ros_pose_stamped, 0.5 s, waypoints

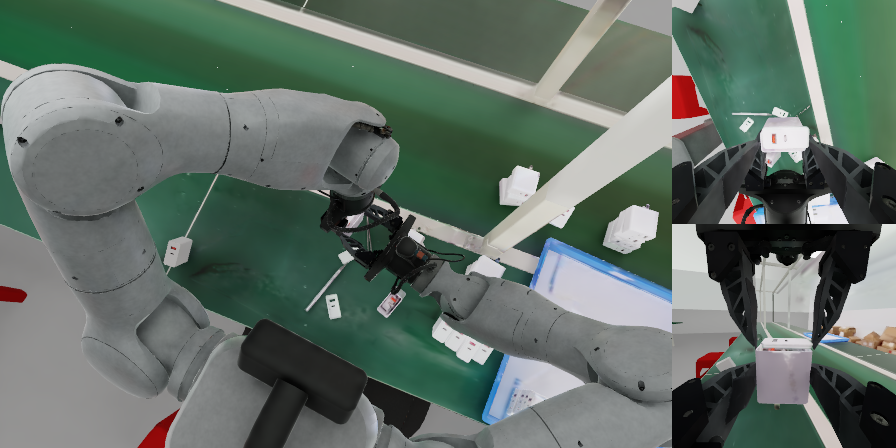R 324 63 194, 16 99 1, 99 -16 -1, 55. L 325 67 236, 0 -2 -100, 98 -19 0, 58. Camera 79 -28 1014, 26 14 -95, 46 -89 0
right_pose: {position: {x: 0.3237, y: 0.0632, z: 0.1943}, orientation: {x: -0.538, y: -0.454, z: -0.540, w: 0.461}}
right_gripper: {position: 0.0553}
left_pose: {position: {x: 0.3247, y: 0.0666, z: 0.2355}, orientation: {x: 0.771, y: 0.637, z: -0.009, w: 0.008}}
left_gripper: {position: 0.0584}

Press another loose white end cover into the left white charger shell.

right_pose: {position: {x: 0.3249, y: 0.0628, z: 0.1945}, orientation: {x: -0.539, y: -0.452, z: -0.541, w: 0.461}}
right_gripper: {position: 0.0151}
left_pose: {position: {x: 0.3301, y: 0.0716, z: 0.2375}, orientation: {x: 0.770, y: 0.638, z: -0.004, w: 0.007}}
left_gripper: {position: 0.0583}
